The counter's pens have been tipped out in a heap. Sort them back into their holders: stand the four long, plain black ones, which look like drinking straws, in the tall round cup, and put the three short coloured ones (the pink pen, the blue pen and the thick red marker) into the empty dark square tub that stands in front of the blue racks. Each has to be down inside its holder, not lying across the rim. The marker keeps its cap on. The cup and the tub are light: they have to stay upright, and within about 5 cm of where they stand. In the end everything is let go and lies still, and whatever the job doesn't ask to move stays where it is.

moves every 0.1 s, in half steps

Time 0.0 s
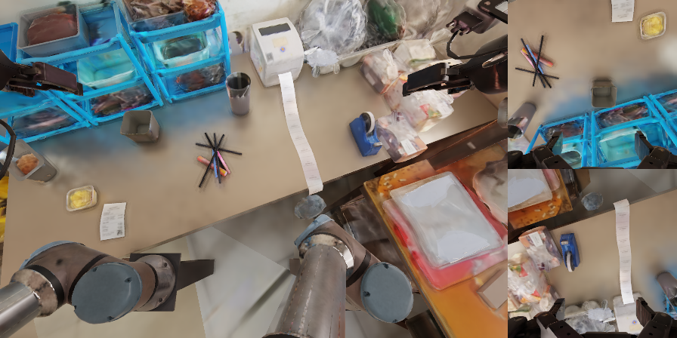C568 R584584327497588547400499496087 L401584325497589546400498497088

L509514504500500500460
L520526509500500500460
L549562522498500500460
L573592531496502501490
L601626542486506501460
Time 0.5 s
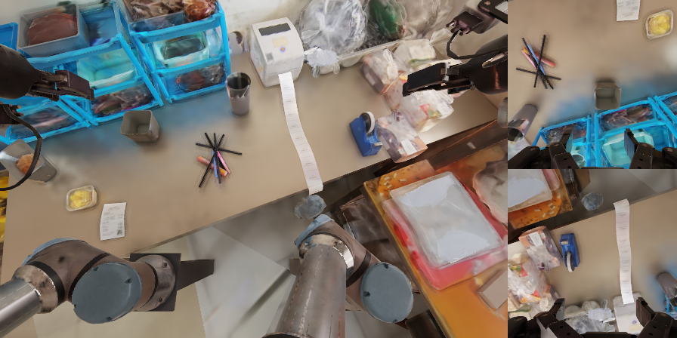C568 R584584327497588547400499496087 L406590327497589546400498497059

L621652551478512500460
L636668556463518499468
L645676557451522501474
L649680556443526502477
L649682556438528503487
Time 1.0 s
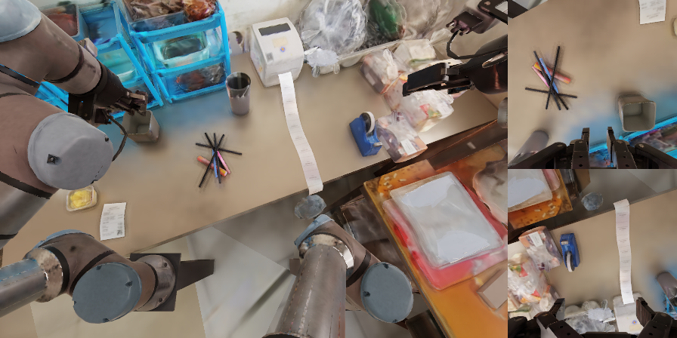C568 R584584327497588547400499496087 L426615336500596527400498507022

L649680558436530506500
L647682559436530506500
L645684557435530510500
L644686555435530512500
L640690554443528512500
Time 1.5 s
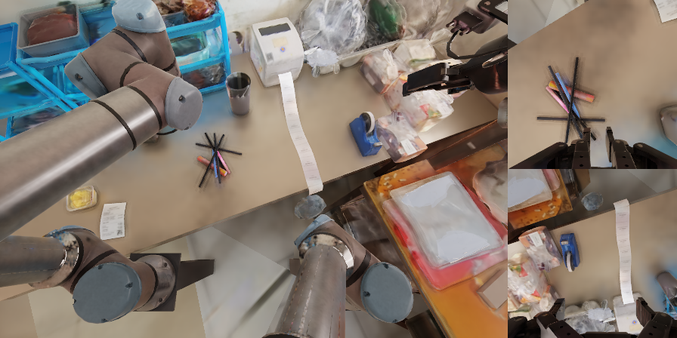C568 R584584327497588547400499496087 L448642345497600494403499523021

L636694552449526511500
L614680544465518508500
L592664536476512504500
L564628525486508503500
L542596517492504501500
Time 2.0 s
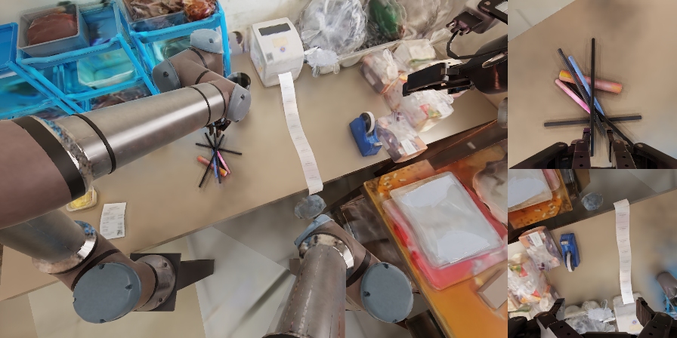C568 R584584327497588547400499496087 L464667351492597477405500532021

L524560510
L513536506
L507518503
L504510501
L502504502
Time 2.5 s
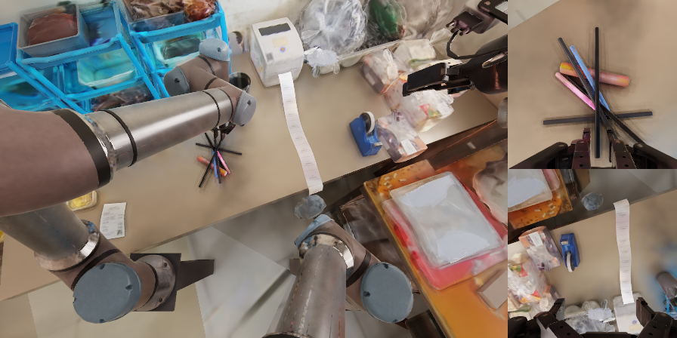C568 R584584327497588547400499496087 L466673352491597475405500532021

hold
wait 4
L500514500
L500530500
L498544500
L498554498
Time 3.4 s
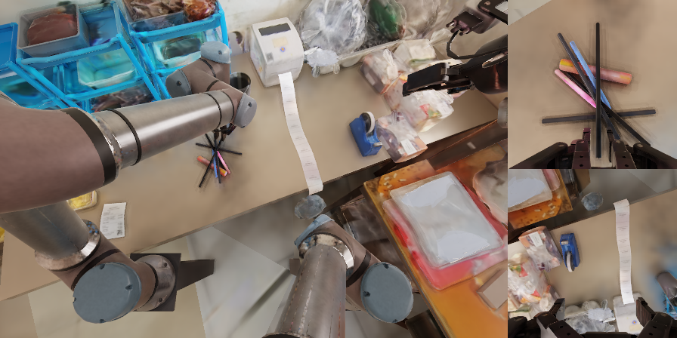C568 R584584327497588547400499496087 L466676352492597476405500532021

L498546498
L498534498
L498522498
L498512498
L498508498
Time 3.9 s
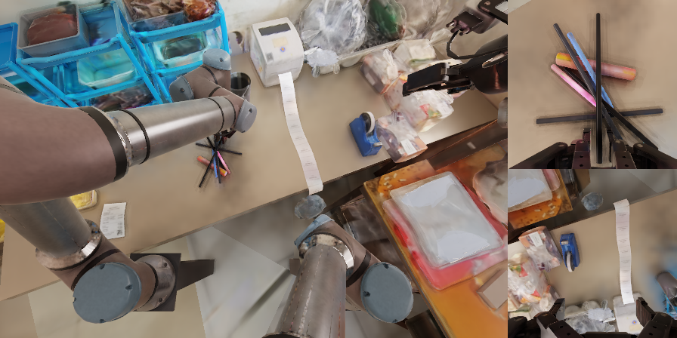C568 R584584327497588547400499496087 L466681352492597475405500533021

L498504498
hold
hold
hold
hold
L498498500500500500479
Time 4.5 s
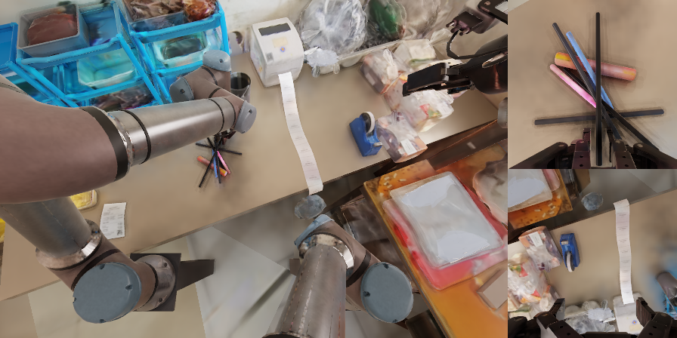C568 R584584327497588547400499496087 L466682352491597475405500533021

L498496500500500500479
L498496500502500500479
hold
L500498502502500500487
L500500502500500500494
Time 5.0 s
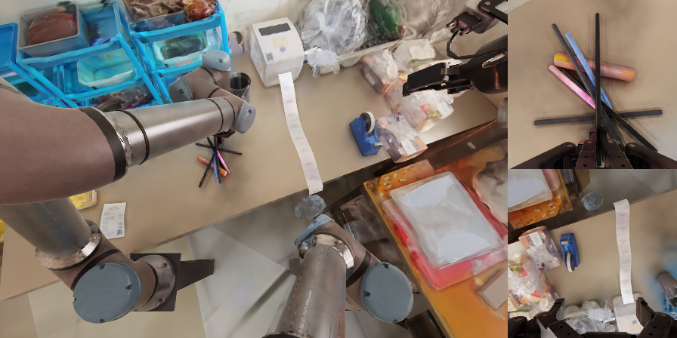C568 R584584327497588547400499496087 L466681352491597476405500533007

L502484502500500500494
L502468502500500500494
L503424506
L506384511502498500494
L510342523513494496494
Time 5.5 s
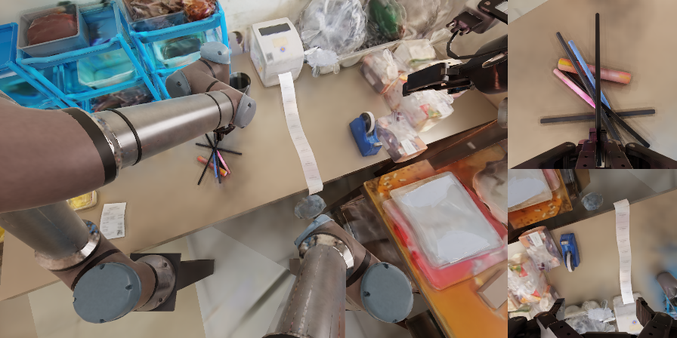C568 R584584327497588547400499496087 L466674353492597476405500532007

L514310534525492491494
L519296549544486486494
L523290561562482483494
L529294572574480480494
L531296582582478479494
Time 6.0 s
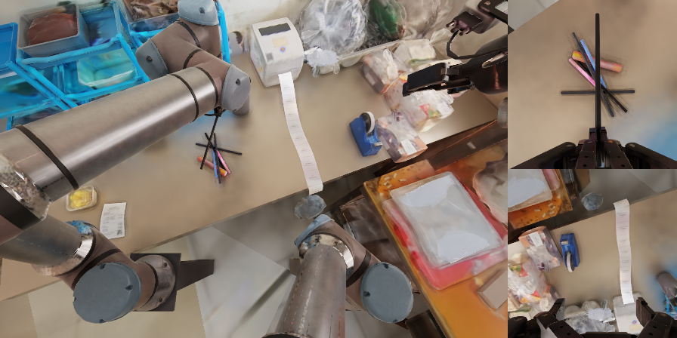C568 R584584327497588547400499496087 L469644361499600500403499525007

L535304593586478480494
L537306601590478480494
L541312612591478483494
L542316618591476485494
L544324630585478487494
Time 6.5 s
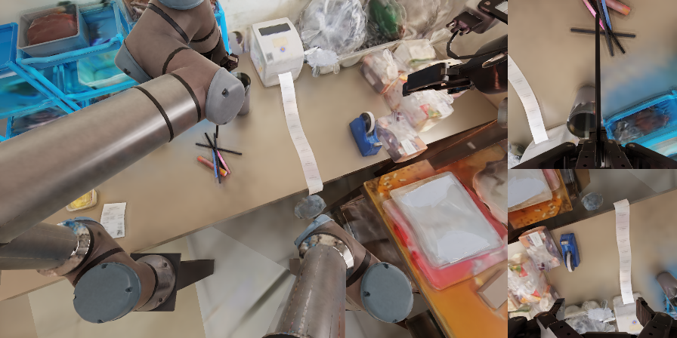C568 R584584327497588547400499496087 L474615377505589545401499514007

L546330638579480490494
L541356635562484493494
L538382629546488494494
L527420603528492497494
L521450580516496499494
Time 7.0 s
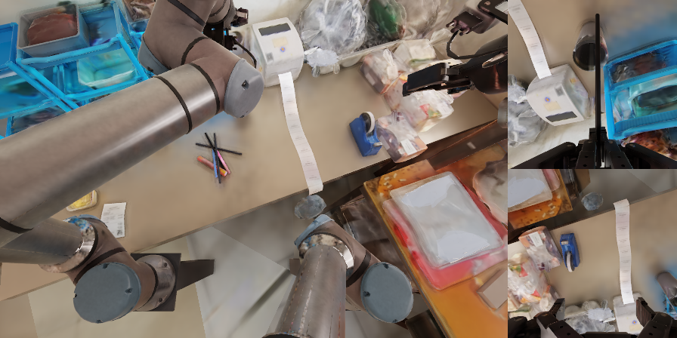C568 R584584327497588547400499496087 L480595396504571570400500506007

L512472553508498501494
L508486531
L503494518
L502500510
L501502506
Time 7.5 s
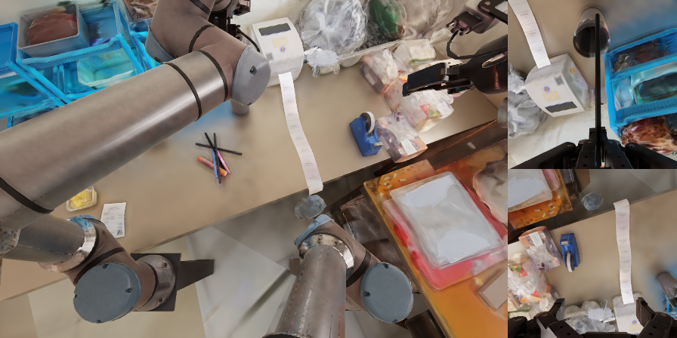C568 R584584327497588547400499496087 L481592401504569572400500505007

hold
hold
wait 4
L501500508
L502498520
L503510540514500497494
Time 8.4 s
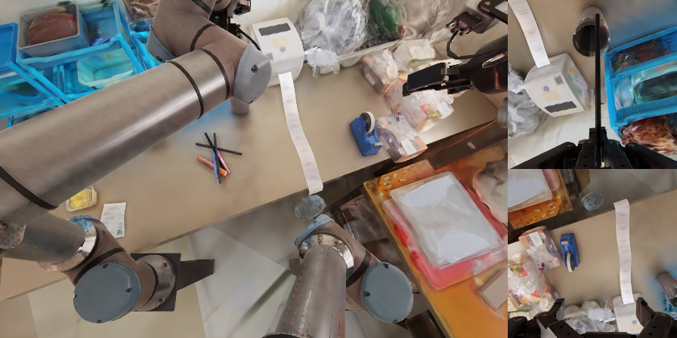C568 R584584327497588547400499496087 L481593402503569572400500505007

L505522558526500497494
L503562536538500497494
L500600510546500498494
L497632492538500499494
L497654484530500499494
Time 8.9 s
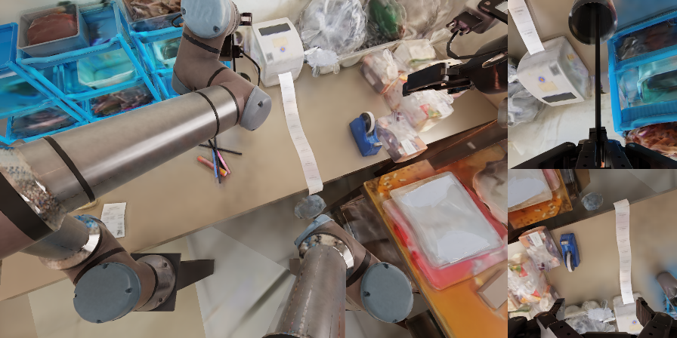C568 R584584327497588547400499496087 L482603407505555584400500505007

L495666485518500499494
L496672489510500500494
L499656492
L499640494
L499610496
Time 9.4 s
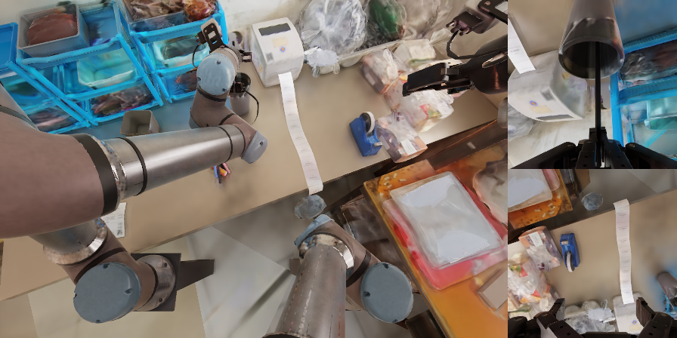C568 R584584327497588547400499496087 L482626406505549587400500505007

L500586498
L500560498500500500515
L500540498500500500515
L500524498500500500515
L500514500500500500515
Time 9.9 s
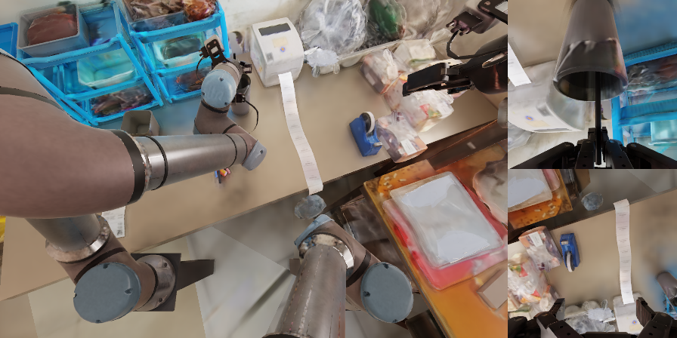C568 R584584327497588547400499496087 L481635406505549587400500505016

L500508500500500500512
L500504500
hold
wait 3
L499494484
L499488470
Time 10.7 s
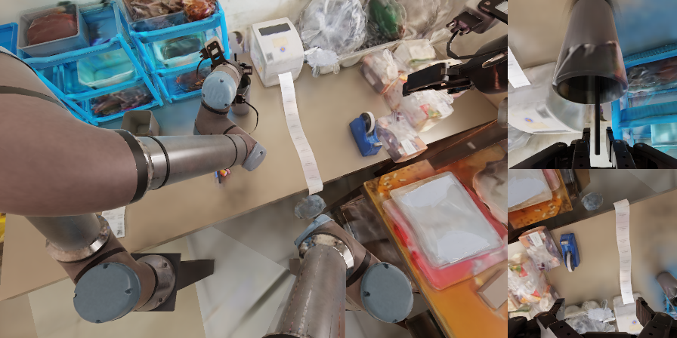C568 R584584327497588547400499496087 L481636405505549587400500505022

L495488428496506501500
L490486390494512499500
L488498358484542503500
L486510336474568505500
L486520336467596510500
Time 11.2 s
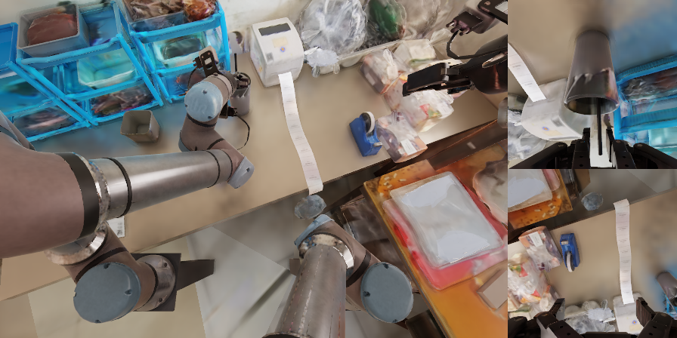C568 R584584327497588547400499496087 L480636389516555582402500520022

L486526344462614515500
L487530352461626521500
L487530360462632525500
L485530364465634531500
L484528369470634534500
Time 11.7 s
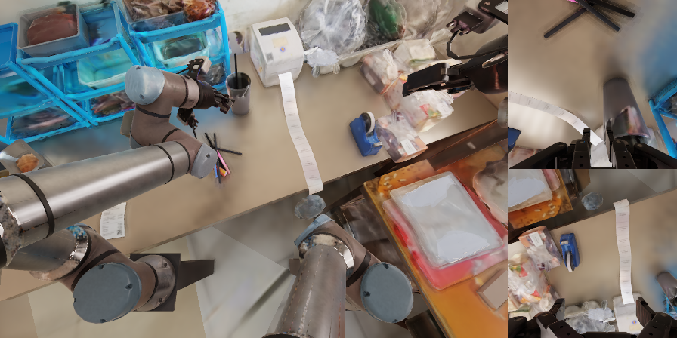C568 R584584327497588547400499496087 L478642367549574545434498575022

L485528373474636537500
L483530375481636540500
L482532379488636543500
L480534380494636546500
L478538382500636547500
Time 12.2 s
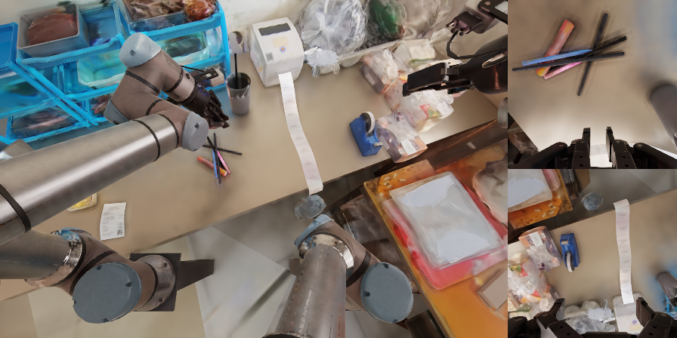C568 R584584327497588547400499496087 L476648349547588501499499600022

L479540384507636548500
L478544388515636546500
L478546390522638543500
L478550390530638539500
L476556391533638537500
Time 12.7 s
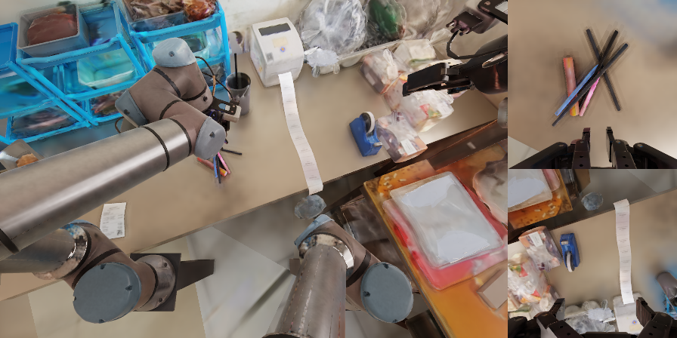C568 R584584327497588547400499496087 L473655332518597486565499576022

L476572380536630530500
L475584372537622524500
L479592384530594517500
L479596396522568510500
L484582426515542505500
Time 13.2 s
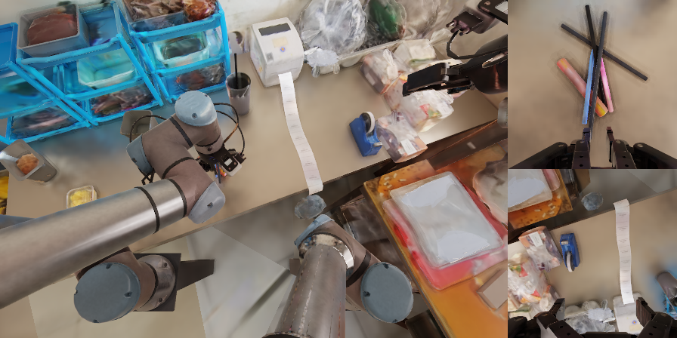C568 R584584327497588547400499496087 L469668314501600497596500529022

L489566449509524502500
L495544470504512501500
L497526484502506500500
L499514492
L499506496
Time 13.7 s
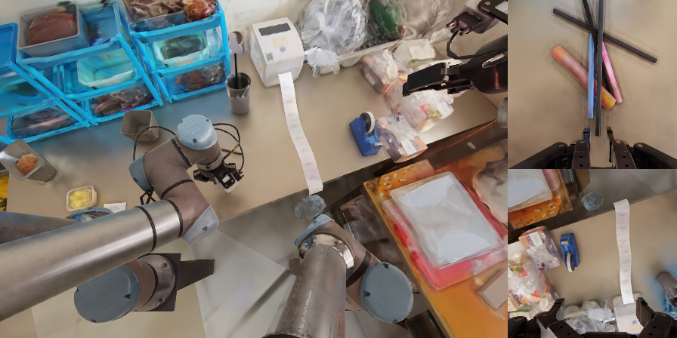C568 R584584327497588547400499496087 L468675309500600500598500521022

hold
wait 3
L502512502
L502524502
L502534502500502500500
L502540500
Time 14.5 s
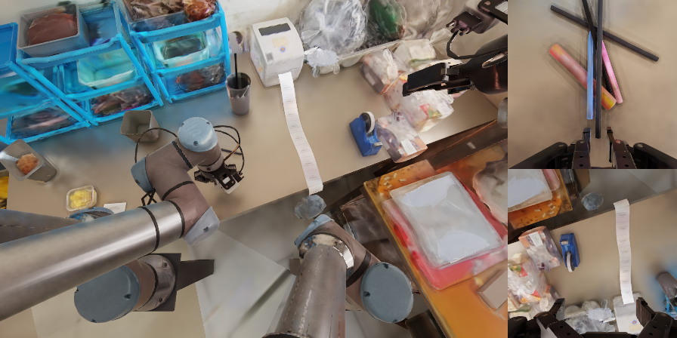C568 R584584327497588547400499496087 L469677309500600500598500521022

L500534500
L500526500
L500518500
L500510500
L500506500
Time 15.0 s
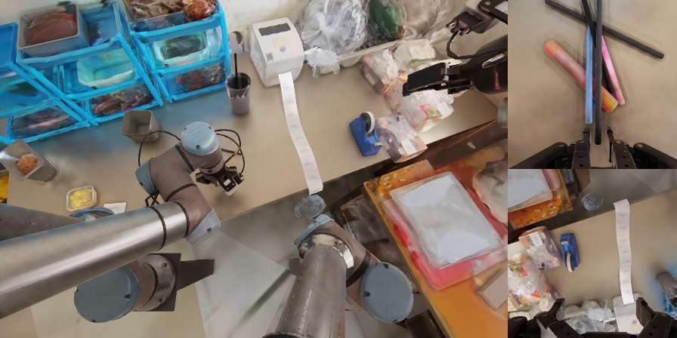C568 R584584327497588547400499496087 L469681309500600500598500520022

hold
hold
hold
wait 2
L500500500500502500479
L500500500502502500479
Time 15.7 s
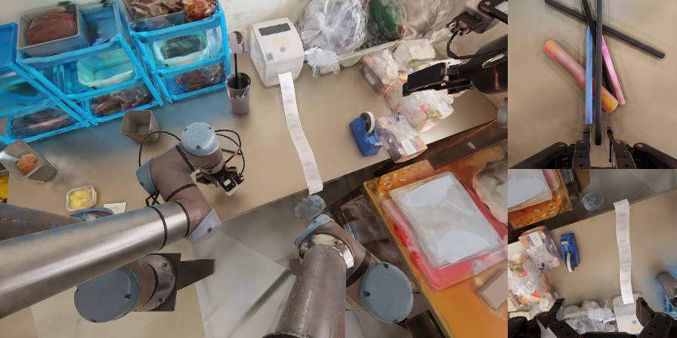C568 R584584327497588547400499496087 L469681309500600500598500520022

L500500500502502500479
hold
L500498502500500500486
L500498502500500500493
L500482502500500500493
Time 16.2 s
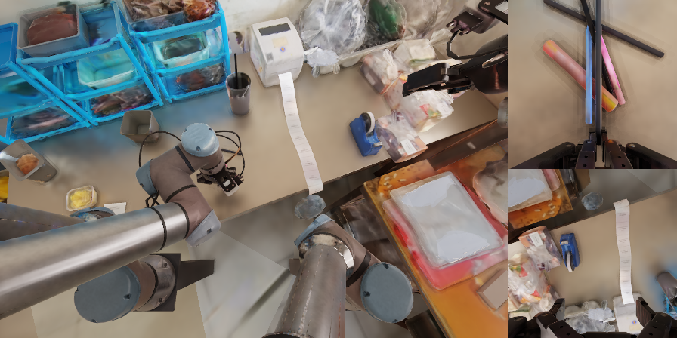C568 R584584327497588547400499496087 L469681309500600500598500519008

L500466502500500500493
L502426510
L503392518
L507354539496484499493
L512324557492468499493
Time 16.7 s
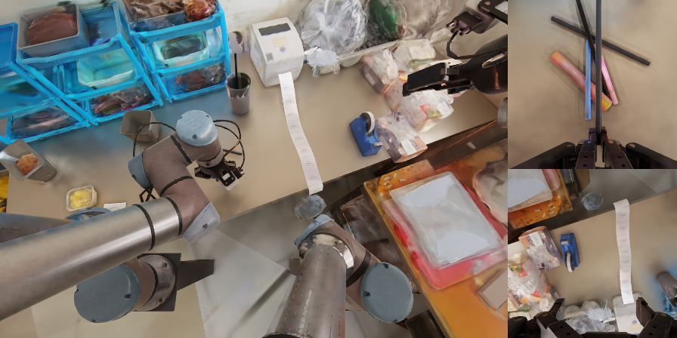C568 R584584327497588547400499496087 L469669311500600500598500521008

L515318572483442495493
L519318584476420490493
L520332590470400483493
L522348596467386477493
L522362600466378472493
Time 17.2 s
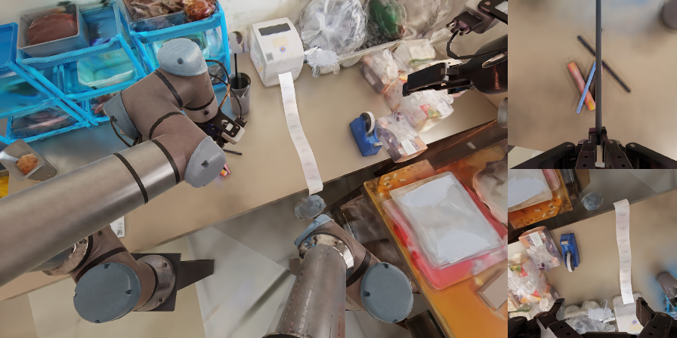C568 R584584327497588547400499496087 L472644324509599490581499559008

L525372603468374467493
L526380607473372462493
L526386611476370458493
L527390617482370455493
L528392621487370452493
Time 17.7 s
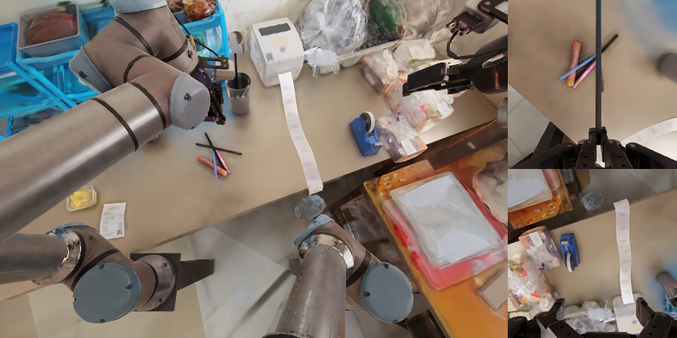C568 R584584327497588547400499496087 L476626340535593492526499597008

L529396625495372450493
L527398627501372451493
L528402629509372452493
L526404629514372453493
L524408634520370456493
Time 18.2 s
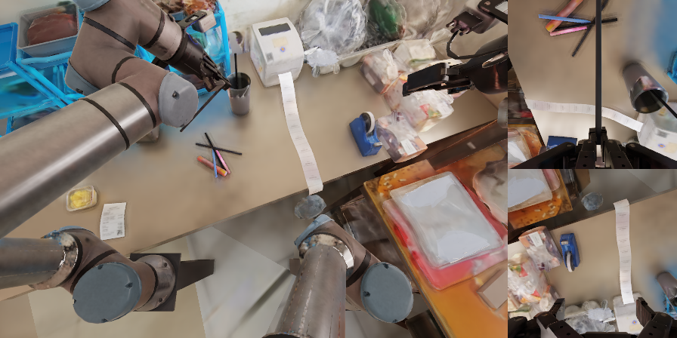C568 R584584327497588547400499496087 L481611359552582525459498591008

L524408634527370457493
L526410640534372461493
L524408644536374465493
L526408656537384471493
L530408665536394477493
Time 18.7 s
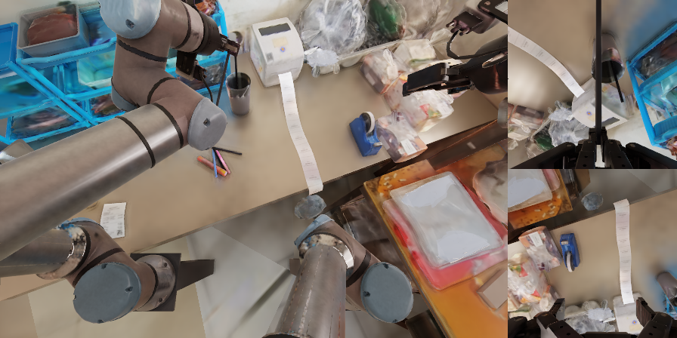C568 R584584327497588547400499496087 L484598381534566567412498547008

L531416657529420482493
L529430645522442488493
L522452612515464493493
L517470584508478497493
L512484555504488499493
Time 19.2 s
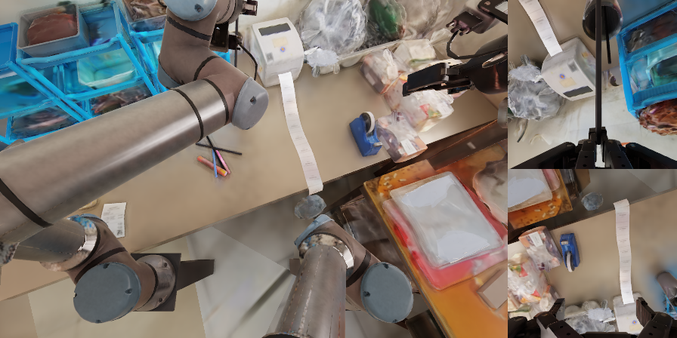C568 R584584327497588547400499496087 L488588401515555582402500519008

L506494533502494500493
L503498518
L502500510
L501502506
hold
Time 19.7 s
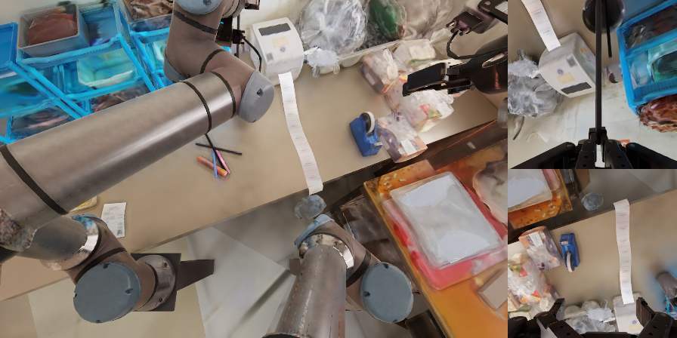C568 R584584327497588547400499496087 L489587404514555582401500517008

hold
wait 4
L502498510
L504498520
L506506535516500497493
L509518547530500495493
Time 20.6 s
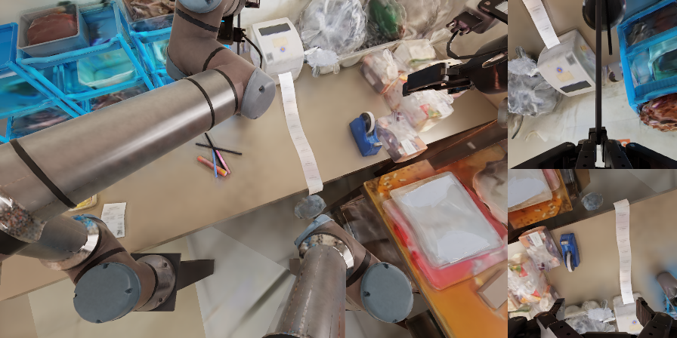C568 R584584327497588547400499496087 L489587406514553583401500516008

L504554522543500492493
L497590492552500493493
L494626479544500494493
L493650473534500496493
L494664477520500496493
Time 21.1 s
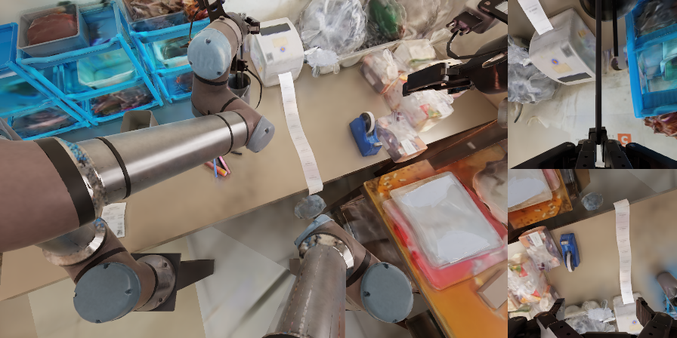C568 R584584327497588547400499496087 L490599408516534593401500516008

L495672485512500498493
L496658491
L497642494
L499612496
L499586496
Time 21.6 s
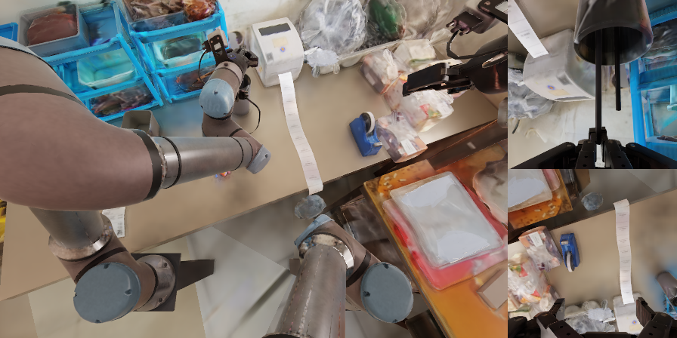C568 R584584327497588547400499496087 L489623406516529594401500516008

L499558496498500502515
L499540496498500502515
L500524498498500502515
L502514498500500500515
L502508498500500500512
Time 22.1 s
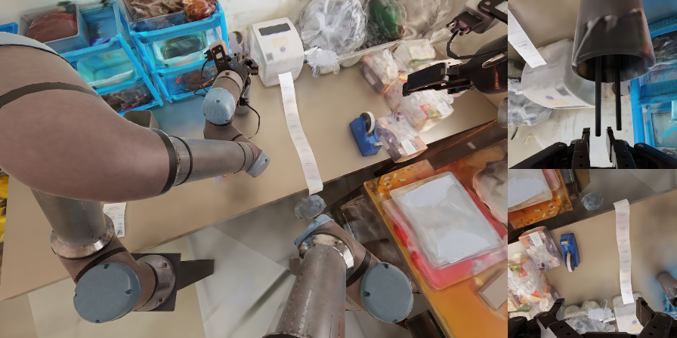C568 R584584327497588547400499496087 L489629406516530594401500516022

L502504498
hold
hold
hold
hold
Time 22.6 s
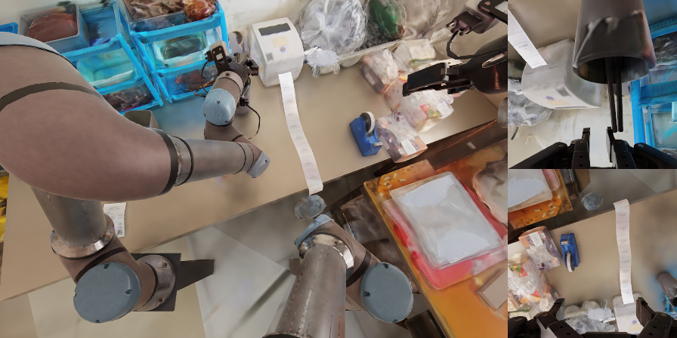C568 R584584327497588547400499496087 L489630406516530594401500516022

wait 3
L495494485
L490490469
L469498432490496502500
L449506400482492503500
L430530383456482504500
L417552377432472506500
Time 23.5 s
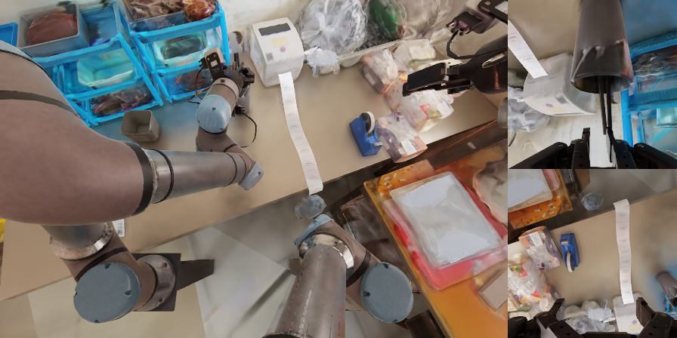C568 R584584327497588547400499496087 L484631395512538592401500513022

L413570382413462504500
L410580388401456502500
L412588394392454499500
L410592398387450494500
L411596400384450489500
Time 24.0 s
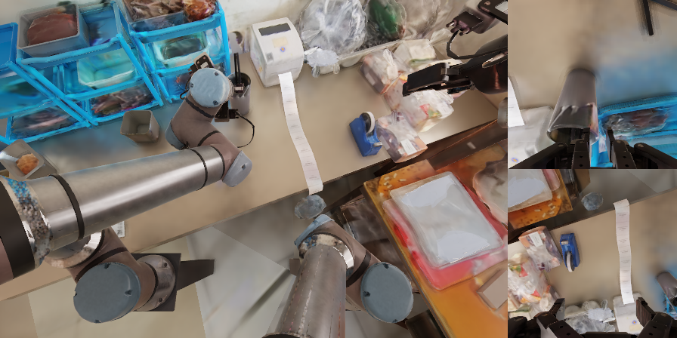C568 R584584327497588547400499496087 L472644380496577564400501493022

L413598402383448483500
L416598406386448476500
L423598412387448470500
L426608418392450465500
L429618422397452462500
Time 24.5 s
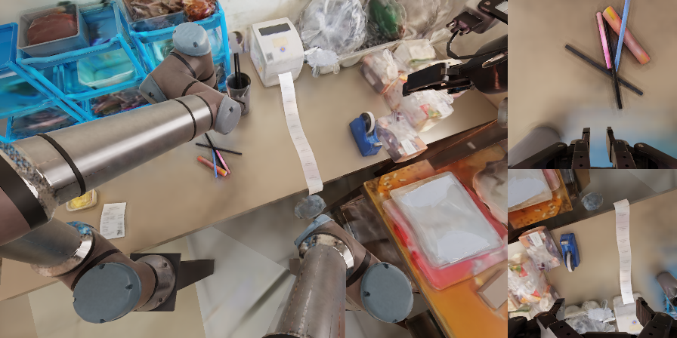C568 R584584327497588547400499496087 L460660367498600507406500467022

L437620432421460466500
L445622445440470472500
L461600462464480482500
L473578476480488489500
L485552484489494494500
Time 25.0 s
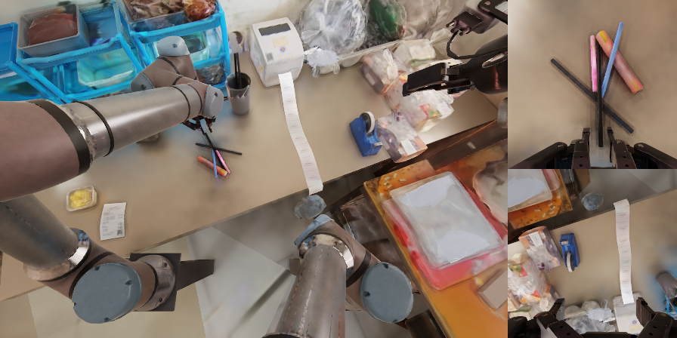C568 R584584327497588547400499496087 L452676359511597479412500453022

L492530491495498497500
L495516497
L498508498
L498504500
hold
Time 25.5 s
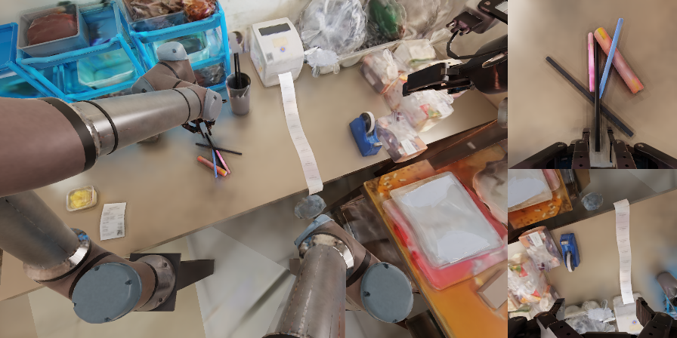C568 R584584327497588547400499496087 L452679358512597477412500453022

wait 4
L500510500
L502520500
L502528500
L502534500
L502528500
